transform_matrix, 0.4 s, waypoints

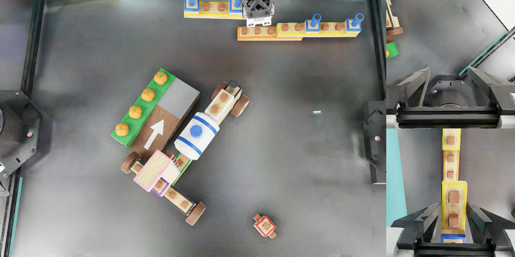R 266 -121 131, 5 -15 -99, -100 -3 -4, 31. L -165 297 291, -15 -15 -98, -72 70 0, 50. Camera -167 -22 774, 25 5 -97, 3 -100 -4
right matrix: 0.024 -0.999 0.046 0.266 -0.988 -0.031 -0.154 -0.121 0.155 -0.042 -0.987 0.131; gripper: 0.031
left matrix: -0.681 -0.718 -0.147 -0.165 -0.702 0.696 -0.152 0.297 0.211 0.000 -0.977 0.291; gripper: 0.050

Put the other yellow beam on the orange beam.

right matrix: 0.014 -1.000 -0.006 0.276 -0.968 -0.012 -0.249 -0.121 0.249 0.009 -0.969 0.053; gripper: 0.000
left matrix: -0.679 -0.719 -0.147 -0.165 -0.703 0.695 -0.152 0.297 0.211 0.000 -0.977 0.291
